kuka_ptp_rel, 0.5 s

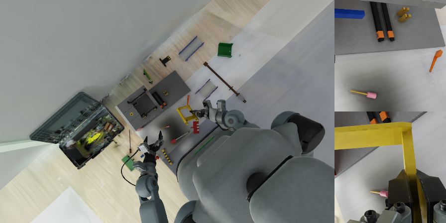R joints -111 91 28 120 47 -37 9, 239 -92 164, 56 36 -75, -34 -72 -60, 8. L joints 110 -41 -34 -123 -63 26 7, 297 168 266, 53 -57 -62, -28 -81 51, 101. Camera 294 68 1283, 4 -4 -100, -68 -74 0

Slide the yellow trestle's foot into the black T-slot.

R: PTP_REL {A1 8.65, A2 0.26, A3 -2.00, A4 -2.49, A5 29.59, A6 -0.33, A7 27.64}
R: GRIP(0.0)
L: PTP_REL {A1 0.47, A2 2.94, A3 1.11, A4 -0.14, A5 -2.26, A6 -2.54, A7 -1.40}
